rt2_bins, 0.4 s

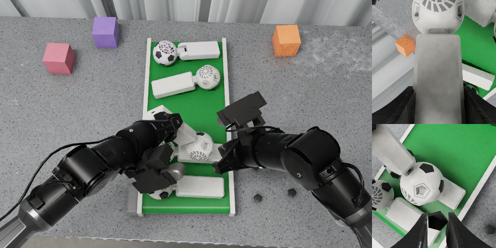R 256 -71 190, 34 41 -85, 57 -81 -16, 18. L 296 50 210, 63 -47 -62, -6 76 -64, 44. Camera -1 0 850, 42 2 -91, 3 -100 -1

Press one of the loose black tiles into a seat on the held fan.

0 130 135 123 127 131 132 221 128 128 128 128 128 128 255
